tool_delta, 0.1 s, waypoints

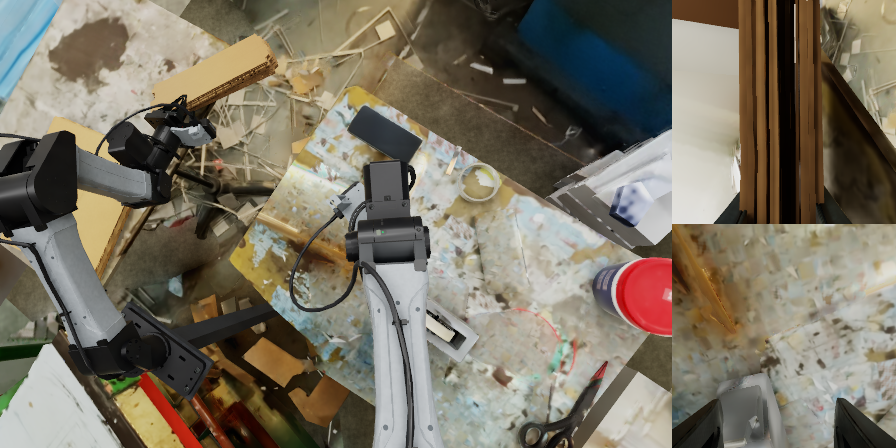R -15 627 46, -9 99 9, 76 1 65, 55. L -461 728 372, 21 32 92, 13 93 -35, 26. Camera 807, -15 98 12, 99 15 0

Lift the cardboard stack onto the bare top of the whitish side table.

R500500500500500500501 L446448493520477497474
